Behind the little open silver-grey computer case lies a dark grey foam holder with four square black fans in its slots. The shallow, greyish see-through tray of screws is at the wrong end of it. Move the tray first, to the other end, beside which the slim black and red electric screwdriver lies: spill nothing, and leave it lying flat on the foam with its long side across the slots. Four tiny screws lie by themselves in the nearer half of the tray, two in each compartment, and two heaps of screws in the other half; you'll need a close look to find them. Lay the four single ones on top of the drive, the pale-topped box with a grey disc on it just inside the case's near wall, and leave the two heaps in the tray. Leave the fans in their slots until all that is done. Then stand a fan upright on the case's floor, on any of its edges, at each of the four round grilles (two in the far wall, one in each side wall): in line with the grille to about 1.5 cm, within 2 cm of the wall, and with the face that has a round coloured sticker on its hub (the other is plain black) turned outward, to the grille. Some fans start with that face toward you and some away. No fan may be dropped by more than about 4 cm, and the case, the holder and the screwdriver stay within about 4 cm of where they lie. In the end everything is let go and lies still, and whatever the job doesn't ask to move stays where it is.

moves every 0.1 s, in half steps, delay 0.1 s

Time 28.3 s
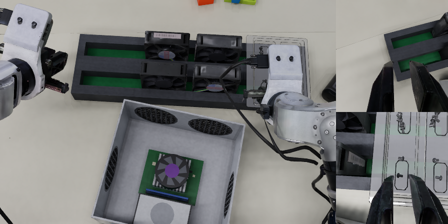C570 R542669321499582557600501500017e563638259 L458644328525568569594500465017e434618257

R500518504
R502516502
R502512500
R502508498
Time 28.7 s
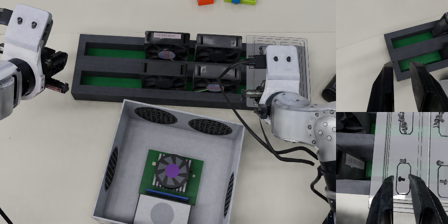C570 R542671322499582557600501501017e563638259 L458644328525568569594500465017e434618257

R502506496
R502506496
R500504498
hold
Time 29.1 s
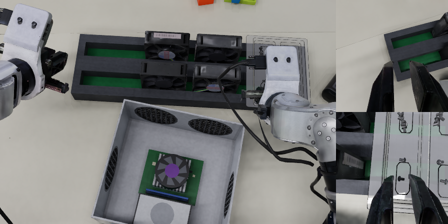C570 R542671322499582557600501500017e562638259 L458644328525568569594500465017e434618257

hold
hold
hold
hold
R500502498498500498483
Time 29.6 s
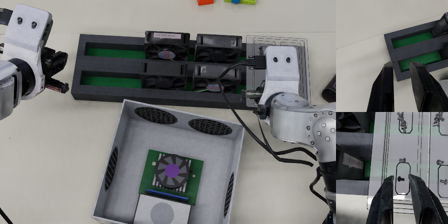C570 R542671322499582557600501500017e562638259 L458644328525568569594500465017e434618257

R500502498498500498483
R504502498498500498495
R506502498498500498495
R506502500500500498495
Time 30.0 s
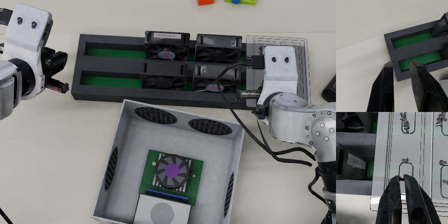C570 R541671322499582557600501500006e562638259 L458644328525568569594500465017e434618257

R506496500
R504492500
R502476498500496500495
R498460498500492502495
R492444494502482504495
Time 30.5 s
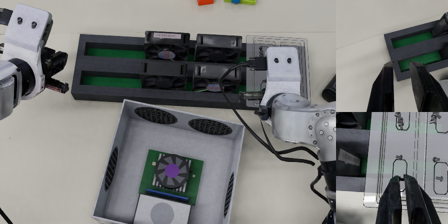C570 R544671321501583555600498501006e563638259 L458644328525568569594500465017e434618257

R486432495504470506495
R486450497504476506495
R484470501504486506495
R484484503504496506495
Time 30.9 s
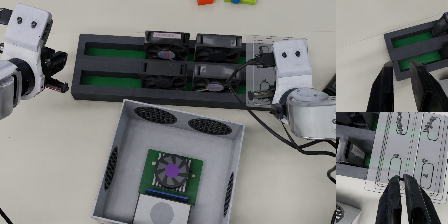C570 R544664319495584554599498512006e566634261 L458644328525568569594500465017e434618257

R486484507506498506495
R488484507506498506495
R488486507504498506495
R492490506
